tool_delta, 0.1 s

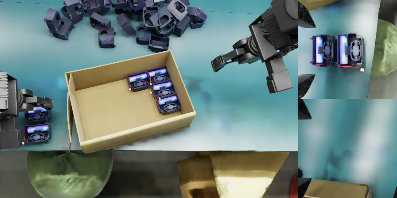R 293 659 390, -6 98 20, -96 0 -29, 107. L -304 785 282, -3 98 21, -99 0 -15, 92. Camera 850, 7 92 38, 100 -8 0

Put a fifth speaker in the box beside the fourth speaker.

R500500500500500500501 L501500507500500500499
